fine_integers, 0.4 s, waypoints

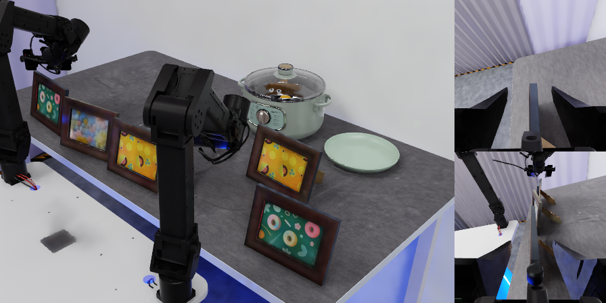R 243 -21 156, -16 96 -24, 96 10 -27, 61. L 245 563 159, -9 84 -54, 96 -6 -26, 65. Camera -496 -897 772, 63 59 -50, 68 -73 1
24328,-2074,15615,-14052,-12578,-7834,6067,24477,56320,15909,-17229,-13965,-6551,6507

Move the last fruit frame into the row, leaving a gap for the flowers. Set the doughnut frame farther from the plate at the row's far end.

23499,93,13189,-14166,-12639,-7857,4252,24113,57808,13288,-17297,-14050,-6616,4266
